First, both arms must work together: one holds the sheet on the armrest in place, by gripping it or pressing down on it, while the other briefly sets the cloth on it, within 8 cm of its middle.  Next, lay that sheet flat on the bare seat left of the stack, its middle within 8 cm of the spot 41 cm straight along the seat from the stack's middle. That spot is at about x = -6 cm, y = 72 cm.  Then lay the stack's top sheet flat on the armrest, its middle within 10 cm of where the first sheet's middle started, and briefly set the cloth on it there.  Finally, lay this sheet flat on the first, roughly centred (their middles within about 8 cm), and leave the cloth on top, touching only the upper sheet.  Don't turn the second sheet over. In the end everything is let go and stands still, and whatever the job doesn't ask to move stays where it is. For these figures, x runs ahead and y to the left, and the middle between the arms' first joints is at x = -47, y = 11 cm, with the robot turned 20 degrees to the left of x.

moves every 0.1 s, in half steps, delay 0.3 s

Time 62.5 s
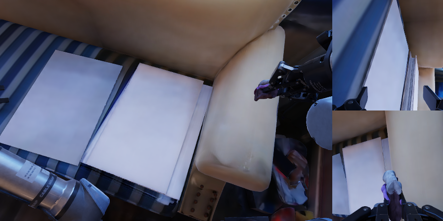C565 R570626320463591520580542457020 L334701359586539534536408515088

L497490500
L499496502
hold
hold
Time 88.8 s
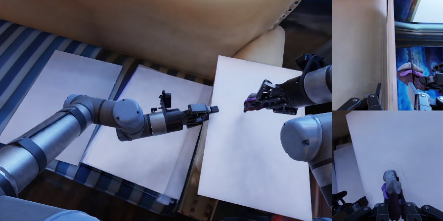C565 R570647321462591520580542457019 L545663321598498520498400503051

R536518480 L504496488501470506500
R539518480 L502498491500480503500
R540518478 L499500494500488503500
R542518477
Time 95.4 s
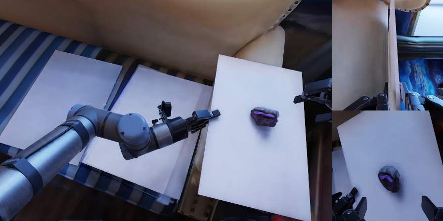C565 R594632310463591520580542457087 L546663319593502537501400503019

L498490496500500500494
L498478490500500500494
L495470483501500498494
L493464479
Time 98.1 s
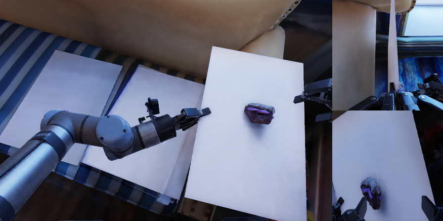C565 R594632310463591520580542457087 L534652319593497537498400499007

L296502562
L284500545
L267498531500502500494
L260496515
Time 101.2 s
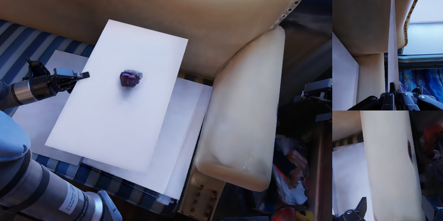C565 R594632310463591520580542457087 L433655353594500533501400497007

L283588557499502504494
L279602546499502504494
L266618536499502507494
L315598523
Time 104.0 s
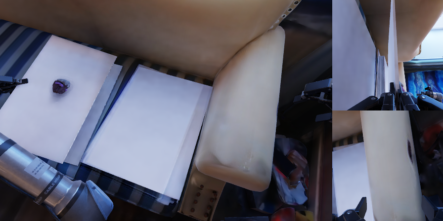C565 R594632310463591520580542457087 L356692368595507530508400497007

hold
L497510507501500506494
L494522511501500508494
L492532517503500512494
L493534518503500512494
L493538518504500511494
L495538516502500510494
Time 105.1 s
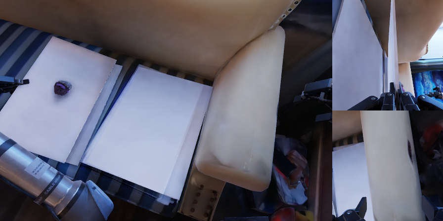C565 R594632310463591520580542457087 L355697370594513531515401495007

L502534504500500500530
L503524503500500500530
L504524501494498508519
L506526502489498517500
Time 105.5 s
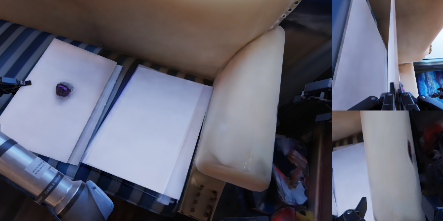C565 R594632310463591520580542457087 L354701371594514531517402495012

L509528502483496525500
L507526503481496531500
L510528503478496534500
L509530505478496534500
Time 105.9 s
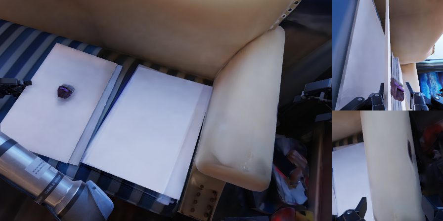C565 R594632310463591520580542457087 L354704371593518531520402497036

L507530503480496535500
L507528503480498535500
L502524501482498529500
L496520499484498526500
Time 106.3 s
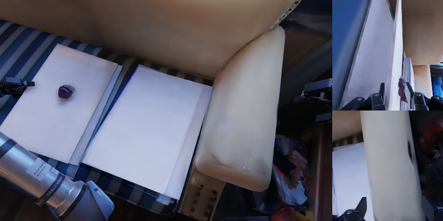C565 R594632310463591520580542457087 L355708372590533530532406506036

L487514497489498517500
L479510494493498512500
L473504492495500506500
L469502491
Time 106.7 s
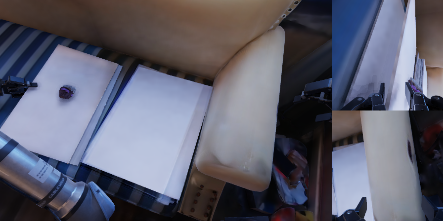C565 R594632310463591520580542457087 L355711372584546528544411513036

L465500490
L463502488
L464504487
L464504487
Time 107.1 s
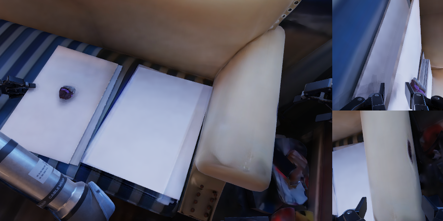C565 R594632310463591520580542457087 L352711371582550527548413516036

L470492489501500498540
L475482493501500498540
L479470494501500498540
L485472496500500500540
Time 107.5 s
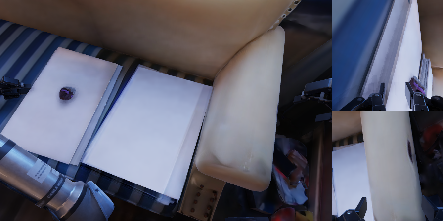C565 R594632310463591520580542457087 L348710369582550527548414516036

L487466497500500500538
L487462497500500500523
L487456497500500500511
L488462496500500500511
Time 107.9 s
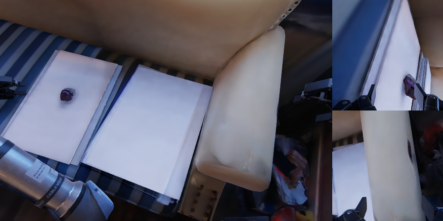C565 R594632310463591520580542457087 L346708369582550527547413516071

L488460496
L488460496
L487456497
L488462498
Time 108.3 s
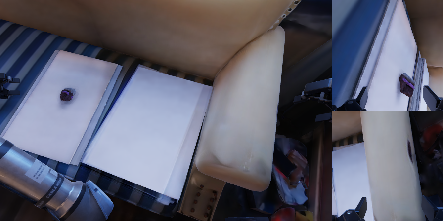C565 R594632310463591520580542457087 L344703368582550527547413516088

L488462498
L490462497
L491472498
L494480498
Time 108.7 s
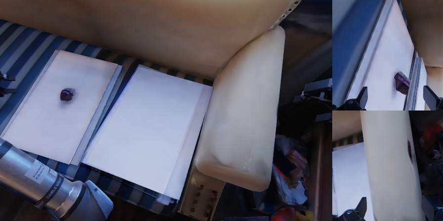C565 R594632310463591520580542457087 L343698368582550527547413516088

L496488499
L497494500
hold
hold
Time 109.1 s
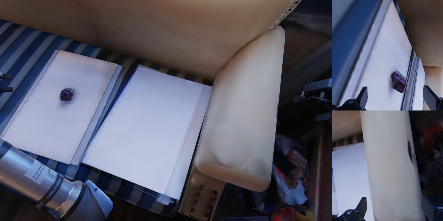C565 R594632310463591520580542457087 L342695367582550527547413516088

hold
hold
hold
hold
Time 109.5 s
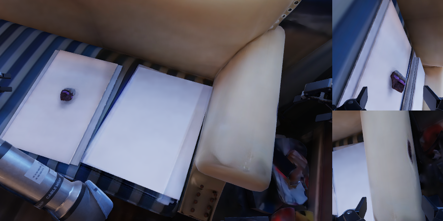C565 R594632310463591520580542457087 L342694367582550527547413516088

hold
hold
hold
hold
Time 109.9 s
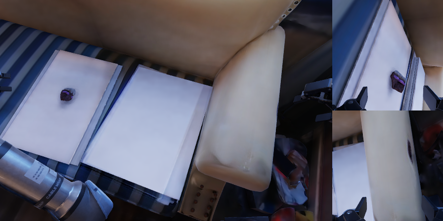C565 R594632310463591520580542457087 L342694367582550527548413516088

hold
hold
hold
hold
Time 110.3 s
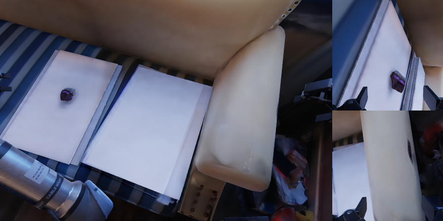C565 R594632310463591520580542457087 L342694367582550527548413516088

hold
hold
hold
hold
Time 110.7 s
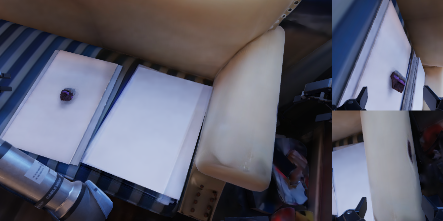C565 R594632310463591520580542457087 L342694367582550527547413516088

done
